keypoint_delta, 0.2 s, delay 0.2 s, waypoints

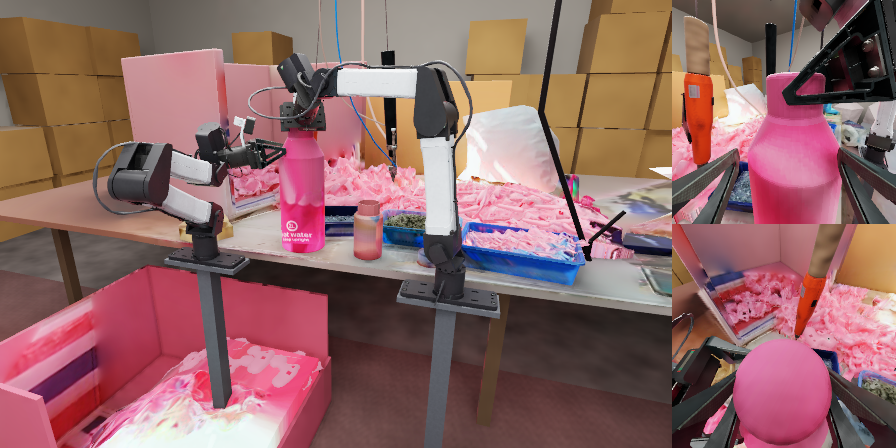R -96 99 1112, -19 41 89, 98 1 20, 68. L -154 159 1111, 97 -16 18, 18 -1 -98, 98. Camera 447, 0 32 95, 100 0 0

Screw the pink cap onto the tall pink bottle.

R500494499544501509465501490 L491480486501501507487463502
